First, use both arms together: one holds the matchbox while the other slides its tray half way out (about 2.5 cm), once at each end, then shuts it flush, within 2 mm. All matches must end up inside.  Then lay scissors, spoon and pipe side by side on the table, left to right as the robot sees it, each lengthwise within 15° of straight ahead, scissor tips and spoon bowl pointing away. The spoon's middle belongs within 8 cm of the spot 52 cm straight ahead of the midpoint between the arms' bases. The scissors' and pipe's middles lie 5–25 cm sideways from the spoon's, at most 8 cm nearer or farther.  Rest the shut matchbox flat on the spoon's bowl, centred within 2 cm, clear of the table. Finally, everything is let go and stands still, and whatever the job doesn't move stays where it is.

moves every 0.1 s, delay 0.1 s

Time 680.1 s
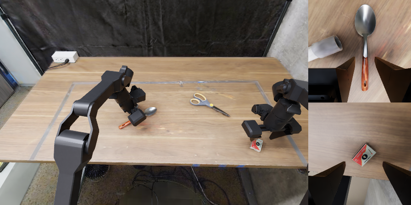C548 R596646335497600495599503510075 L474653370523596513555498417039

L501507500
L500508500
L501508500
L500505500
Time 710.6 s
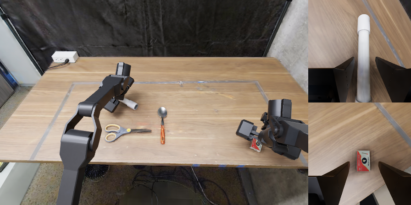C548 R595646334526587541584500446057 L445650403469576558551462577043

L499508506
L499508506
L500506503
L499504501500501500495
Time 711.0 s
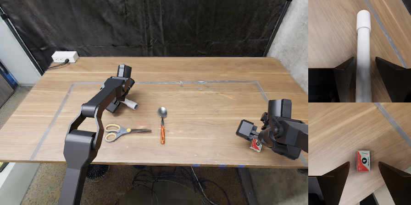C548 R595646334527587541584500446057 L445653405469575558551462577043

L499502499500501500495
L499503499499500500490
L500502499
L500502499500500500490
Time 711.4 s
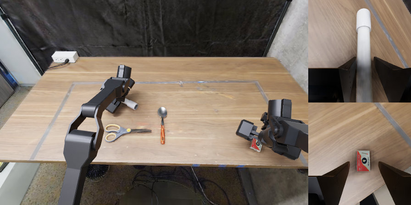C548 R595646334526587541584500446057 L445654405470576558552462577028

L498502498
hold
hold
L500500500500500500492
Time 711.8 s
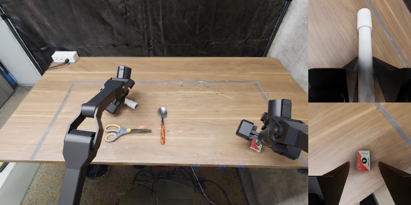C548 R595646334526587541584500446057 L445654404470575558552462576026

L500501500500500500492
L501502500499500500492
L500501500500500500486
L500500500500500500492
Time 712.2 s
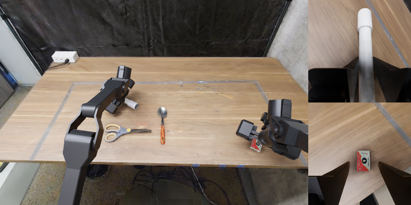C548 R595646334526587541584500446057 L445654404470575558552462577024

L500501500500500500486
L500500500500500500492
L500501499500500500492
L500496497500500500492
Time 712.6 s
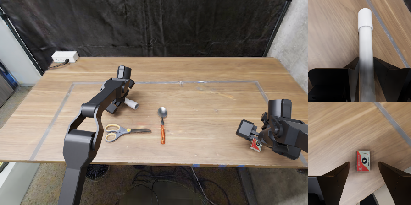C548 R595646334526587541584500446057 L445654404470575558552462576023

L500491494
L501487492
L500484493
L501485493
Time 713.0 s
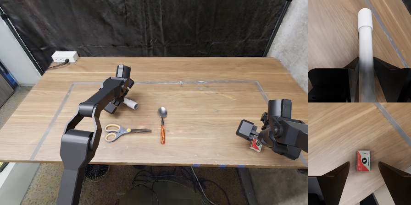C548 R595646334526587541584500446057 L445650402470576558552462577023

L501491496
L499497499
hold
hold
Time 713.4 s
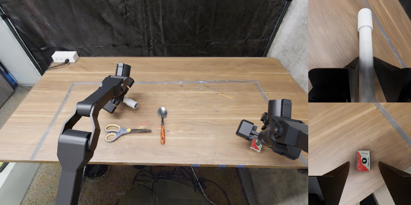C548 R595646334526587541584500446057 L445649401470576558552462577023

L501498500
hold
hold
L500498501
hold
L500498501
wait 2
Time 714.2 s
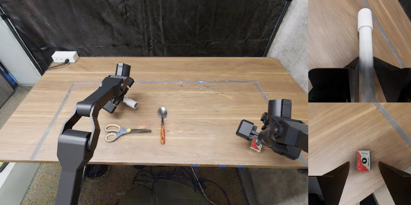C548 R595646334526587541584500446057 L445648401470576558552462576023

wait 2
L513500498499504501490
L548500491497514503490
L592499478494527507490
L626498461492539510490
L639496444493545511490
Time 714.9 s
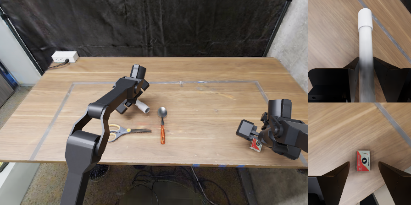C548 R595646334526587541584500446057 L476648393483578560577472558023

L635497430494546512490
L617497424496542512490
L588498431497534509490
L551499455498521506490
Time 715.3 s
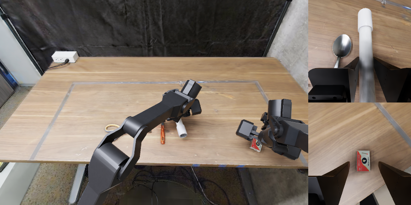C548 R595646334526587541584500446057 L525646365507581558599488505023

L519499481499509502490
L503498497
L498500501
hold
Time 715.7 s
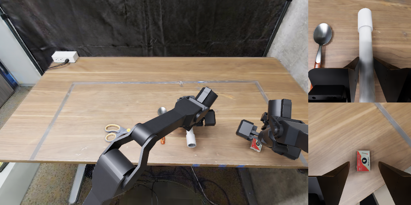C548 R595646334526587541584500446057 L529646361510582556599489498023

hold
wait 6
L500505502
L502510504
L502513504
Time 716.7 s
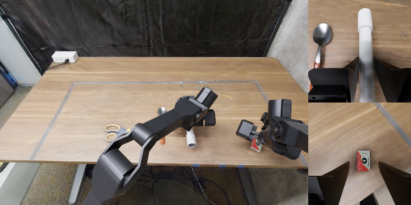C548 R595646334526587541584500446057 L530648362510582556599489498023

L502514504
L502512504
L501511504
L502509502
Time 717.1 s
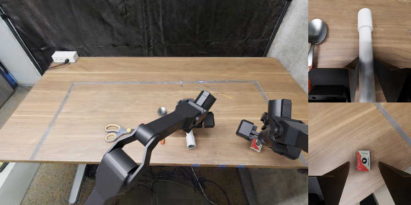C548 R595646334526587541584500446057 L530653363510582556599489498023

L502507502
L501504501
L501502500
L501502499500500501518
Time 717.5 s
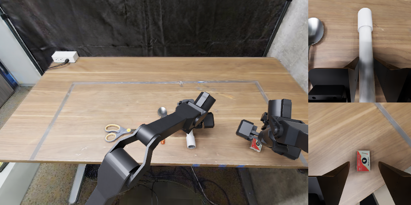C548 R595646334526587541584500446057 L531654364511582557599488498023

L500502499500500501518
L500502499500500500513
hold
hold
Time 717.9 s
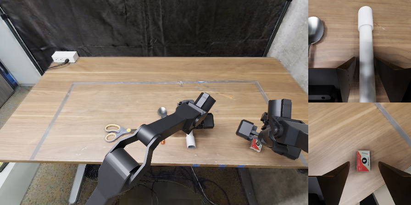C548 R595646334526587541584500446057 L531654364510582556599489498038

hold
hold
L499494498
L499489496
L498485496
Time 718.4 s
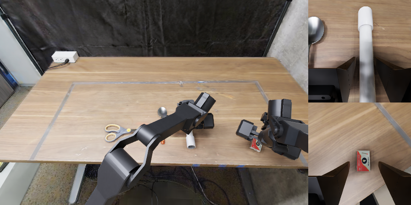C548 R595646334526587541584500446057 L531652363510582556599489498038

L499490497
L498490497500500500508
L498489496500500500508
L497486496
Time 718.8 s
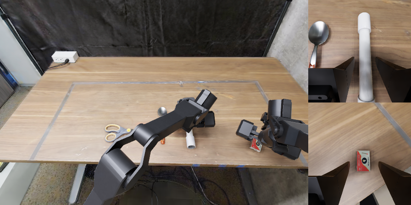C548 R595646334526587541584500446057 L530649362510582556599489498045

L498486496
L499488496
L499494498
L500497499
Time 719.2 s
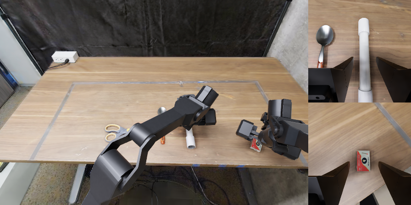C548 R595646334526587541584500446057 L530643360510582557599489498046

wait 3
L499500501
L496501501499502502500
L493501502499504505500
L489501503498506507500
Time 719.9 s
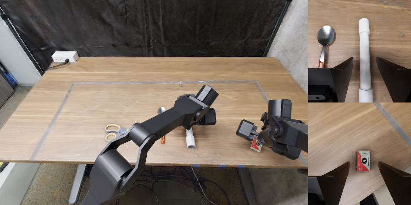C548 R595646334526587541584500446057 L528643360509583556600492496046

L485503503498508508500
L482503504497509509500
L479504505496511510500
L476502505496513511500
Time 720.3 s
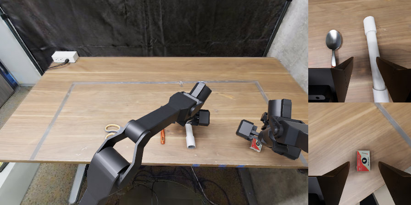C548 R595646334526587541584500446057 L522644362506586551599503483046

L473503504495514512500
L472502503495515513500
L470502502494517513500
L469501502493518512500
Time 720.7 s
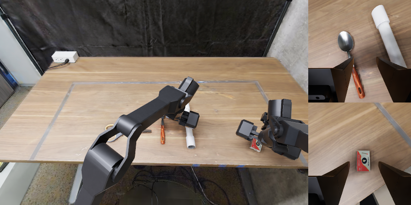C548 R595646334526587541584500446057 L511645363501590543591517462046

L468502501492519512500
L467501499492520512500
L467500499492520510500
L467500497491520509500
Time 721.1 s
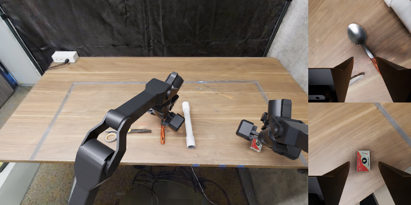C548 R595646334526587541584500446057 L498646362498595532574523437046

L467500496491521509500
L467499495491521508500
L470498494491521506500
L471498493491520505500
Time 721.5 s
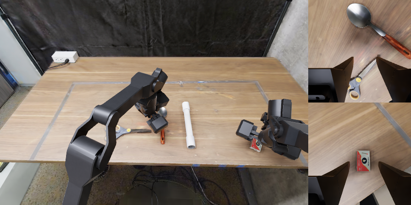C548 R595646334526587541584500446057 L485645360496598520551519416046

L472498493491520504500
L473497493492519503500
L476497492492518501500
L478497492493517501500
